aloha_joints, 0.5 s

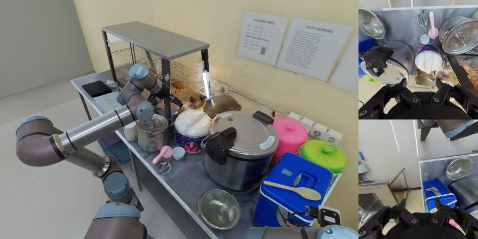R joints 44 -127 110 -95 -71 -40, 371 -375 442, 49 -3 -87, 3 100 -2, 88. L joints 88 -118 110 -121 -90 -9, 439 425 471, 65 -3 -76, -8 99 -11, 87. Camera -53 -297 1062, 45 64 -63, 82 -58 0
[1.530, -2.063, 1.919, -2.120, -1.576, -0.156, 1.00, 0.770, -2.223, 1.917, -1.657, -1.238, -0.698, 1.00]

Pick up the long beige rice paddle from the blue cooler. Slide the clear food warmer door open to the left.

[2.023, -1.778, 1.881, -2.744, -1.869, 0.033, 1.00, 0.770, -2.223, 1.917, -1.657, -1.238, -0.698, 1.00]
